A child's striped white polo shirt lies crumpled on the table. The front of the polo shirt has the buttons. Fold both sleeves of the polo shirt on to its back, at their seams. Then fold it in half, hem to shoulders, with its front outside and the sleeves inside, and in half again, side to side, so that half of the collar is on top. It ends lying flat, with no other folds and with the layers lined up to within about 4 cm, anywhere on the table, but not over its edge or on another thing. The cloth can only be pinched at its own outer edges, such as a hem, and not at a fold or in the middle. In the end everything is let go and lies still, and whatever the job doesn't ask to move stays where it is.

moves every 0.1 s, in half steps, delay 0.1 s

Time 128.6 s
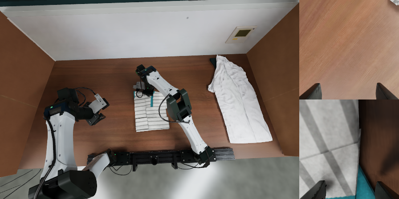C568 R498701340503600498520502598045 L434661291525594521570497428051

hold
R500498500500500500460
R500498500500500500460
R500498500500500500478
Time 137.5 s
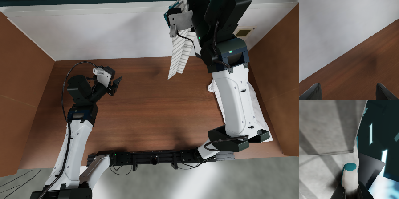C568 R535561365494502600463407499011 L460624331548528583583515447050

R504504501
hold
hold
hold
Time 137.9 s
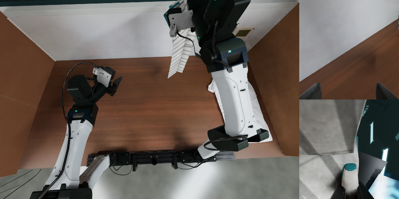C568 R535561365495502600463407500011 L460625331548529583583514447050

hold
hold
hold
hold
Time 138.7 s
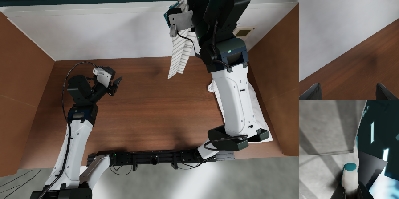C568 R535561365496502600463407501011 L460625331548529583583514447050

hold
hold
hold
hold
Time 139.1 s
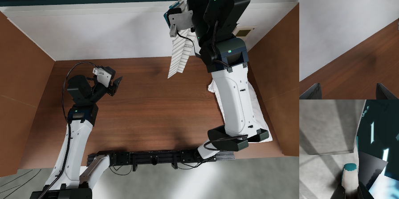C568 R535561365496502600463407501011 L460625331548529583583514447050

hold
hold
hold
hold
hold
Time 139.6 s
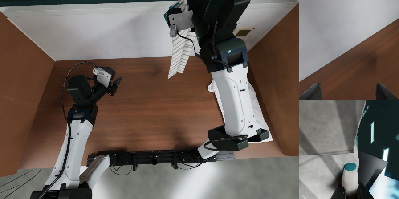C568 R535561365496502600463407501011 L460625331548529583583514447050

hold
hold
hold
hold
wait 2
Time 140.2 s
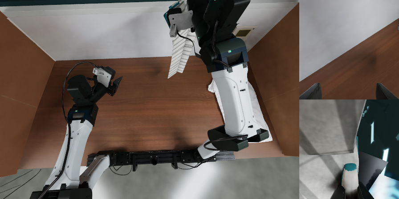C568 R535561365496502600463407501011 L460625331548528583583515447050

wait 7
R491518523500500502490
R483534545501498506490
R484540547
R479564560495498503490
R476572567495498505490
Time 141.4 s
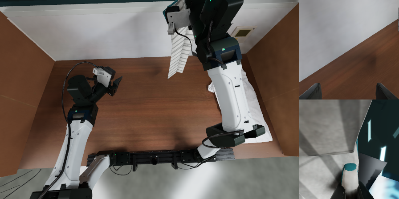C568 R534562370496499600464407497011 L460625331548528583583515447050

R478564558495498507490
R479572560494498508490
R476570565496498509490
R479560554495498507490
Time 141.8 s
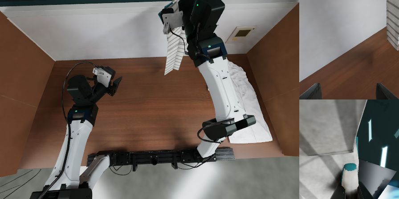C568 R531569379496498600465406497011 L460625331548528583583515447050

R477574552490498509490
R474570549490498510490
R481546533496500511490
R484540493486502511490
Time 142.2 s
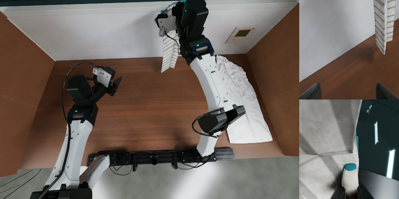C568 R528581388496503600466406502011 L460625331548528583583515447050

R485536454476506512490
R490530445476506512490
R491512424478510513490
R498500410478512513490
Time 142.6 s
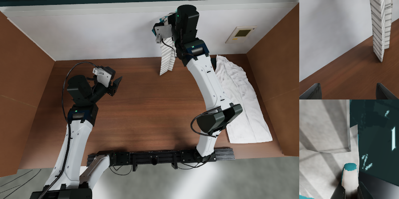C568 R526593386498519598467407517011 L460625331548528583583515447050

R503492415482512512490
R503496415482514512490
R503512413476514512490
R501514422478514511490
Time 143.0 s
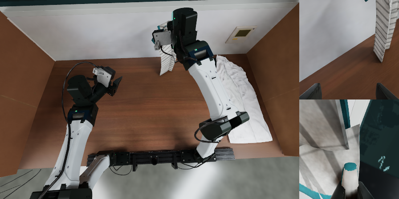C568 R526596374502534594469411533011 L460625331548528583583515447050

R499510422480514513490
R500508418480514513490
R500500418485514514490
R499494416489512515490
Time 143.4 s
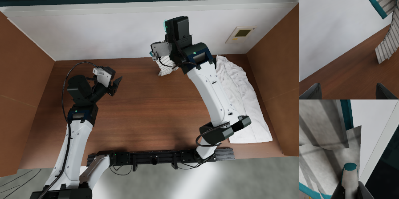C568 R525605362507552585471420552011 L460625331548528583583515447050

R501498414489512515490
R504512407486512511490
R503512434492512508490
R502522438489512507490
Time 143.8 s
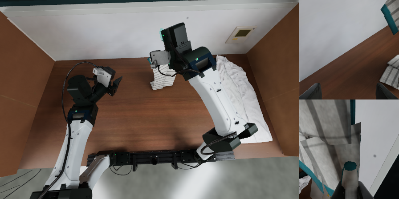C568 R524607350508560580475424560011 L460625331548528583583515447050

R504534429485512505490
R503540415480510504490
R502520436489510507490
R502520436489510507490
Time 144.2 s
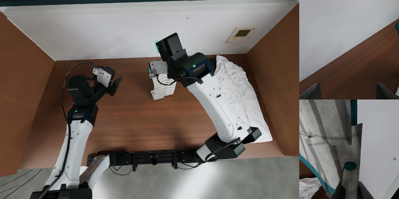C568 R524614341510568572477431568011 L460625331548528583583515447050

R504532429485510505490
R503544415480510504490
R502528438489510507490
R501532440491510506490
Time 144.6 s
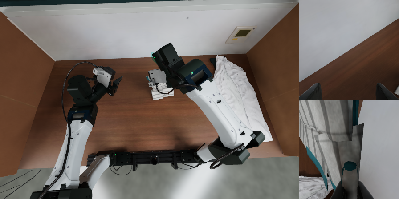C568 R524619331512575565479438575011 L460625331548528583583515447050

R501544434489508507490
R503558423487508505490
R503540442491506504490
R502542446493506506490
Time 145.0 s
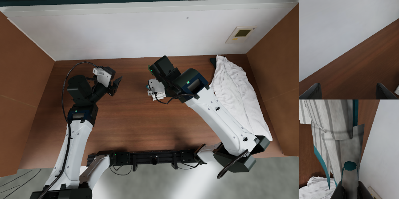C568 R524626322513579560481443580011 L460625331548528583583515447050

R501554442493506506490
R501566432493504506490
R499546451495504507490
R501546451495506507490
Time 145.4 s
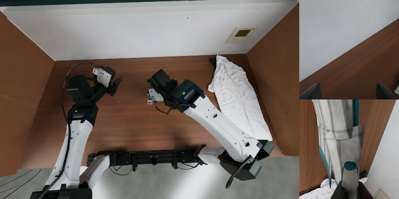C568 R524635315514582556482446582011 L460625331548528583583515447050

R500556447495506507490
R499570433493504506490
R501550451495504507490
R502550452494506508490
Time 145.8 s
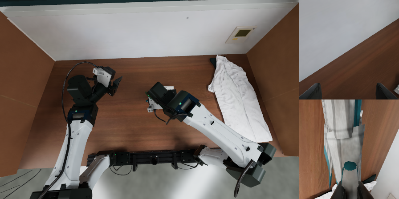C568 R523644307514583554483449584011 L460625331548528583583515447050

R501558449494506508490
R500574434491504506490
R501554451493504506490
R502558456492506508490
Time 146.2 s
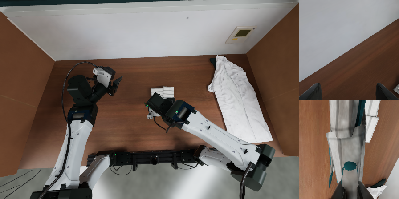C568 R523652301514585551484451586011 L460625331548528583583515447050

R501568459490506509490
R503586450485504507490
R505564458489504505490
R505564460487504505490
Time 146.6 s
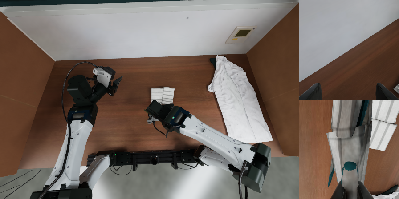C568 R523662296513587547486455588011 L460624331548528583583515447050

R501572461487504507490
R502584456485502505490
R505568460486502503490
R506562464486502503490
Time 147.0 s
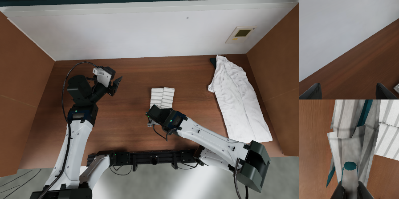C568 R523673292511590542489459590011 L460624331548528583583515447050

R505560468486502503490
R507562466486502501490
R507558468487502499490
R507552468487502499490
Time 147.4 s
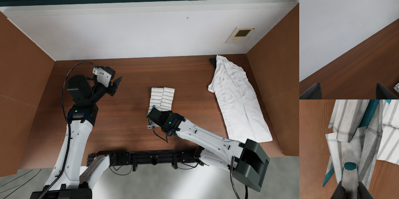C568 R522678291509591540490461592011 L460624331548528583583515447050

R507544470489502498490
R510542471489502498490
R510542473489502498490
R510542473489500498490
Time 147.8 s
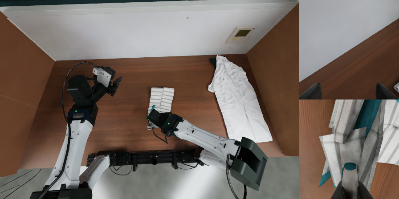C568 R522681289509592538491463592011 L460624331548528583583515447050

R510540473491500498490
R510536473491500498490
R510532473491500498490
R511530475491500498490
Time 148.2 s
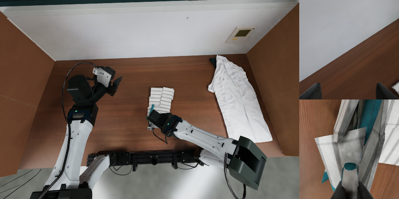C568 R522683289508592538491463592011 L460624331548528583583515447050

R511528475491500496490
R511528475491500496490
R511526475491500498490
R510522479491500498490
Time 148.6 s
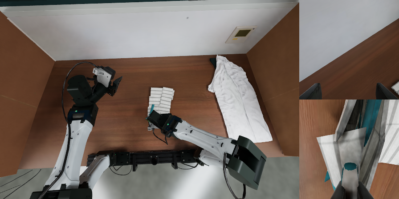C568 R523685288509592537491464593011 L460624331548528583583515447050

R507516484494500499490
R501510487
R499504494
R496498501
